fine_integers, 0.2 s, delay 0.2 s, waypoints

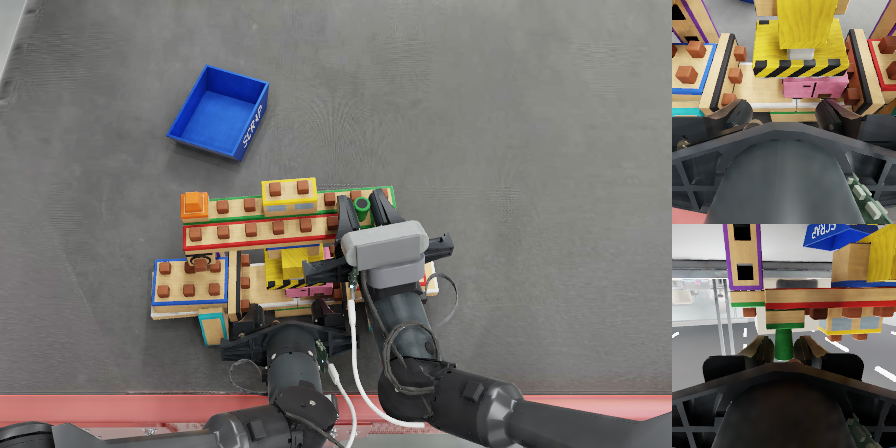R 346 -67 212, 98 19 -11, -19 98 2, 18. L 275 22 61, 77 7 -64, 7 -100 -2, 61. Camera -6 -4 840, 46 -5 -88, -4 -100 3
34591,-6727,21166,-1489,16756,1599,1794,27470,2170,6053,-27952,-777,-13168,6089

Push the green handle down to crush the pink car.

34735,-6274,22347,-1758,16271,1608,1500,27748,3952,6356,-27600,-1545,-13113,6152
